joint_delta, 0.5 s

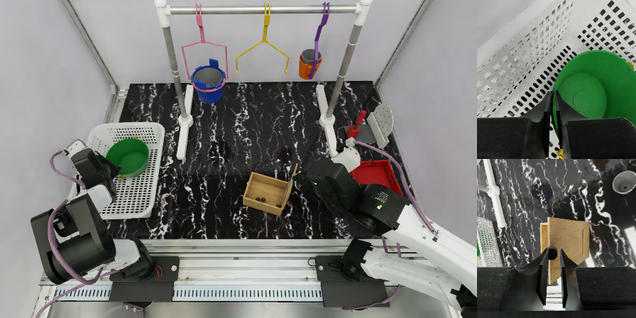R joints 51 49 50 -45 32 70, 203 -146 210, 80 14 -58, -26 -80 -55, 14. L joints 28 79 27 22 -2 -21, 319 474 67, 74 44 -50, 62 -72 29, 4. Camera -119 10 850, 51 2 -86, 0 -100 -2

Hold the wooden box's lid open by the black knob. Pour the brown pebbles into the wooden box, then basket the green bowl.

R580743649447581558486 L502501497499501503515
